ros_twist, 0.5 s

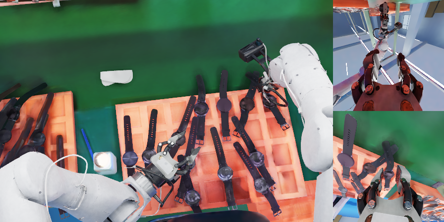R 542 -299 63, 12 6 -99, 44 -90 0, 34. L 373 -44 186, 60 -80 -2, 80 60 0, 45. Camera 191 37 1280, 24 -2 -97, -10 -99 0

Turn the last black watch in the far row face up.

right_twist: {linear: {x: -0.001, y: 0.000, z: -0.030}, angular: {x: 0.00, y: 0.00, z: 0.00}}
right_gripper: {position: 0.035}
left_twist: {linear: {x: 0.000, y: 0.000, z: 0.000}, angular: {x: 0.00, y: 0.00, z: 0.00}}
left_gripper: {position: 0.046}
